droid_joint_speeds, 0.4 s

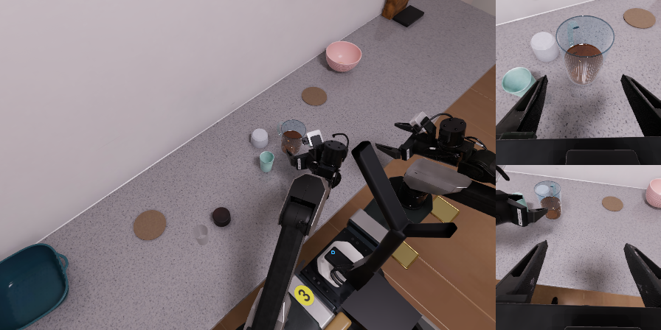R joints 1 15 -15 14 4 -4, 133 -317 210, 92 6 -38, 10 -99 6, 94. L joints -68 139 -84 -30 44 -14, 318 -157 105, 83 -36 -42, -39 -92 0, 95. Camera -50 417 1024, 40 -37 -84, -67 -74 0

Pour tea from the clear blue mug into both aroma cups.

[0.00, 0.00, 0.00, 0.00, 0.00, 0.00, 0.01, 0.04, 0.08, -0.14, 0.04, -0.04, 0.02, 0.00]
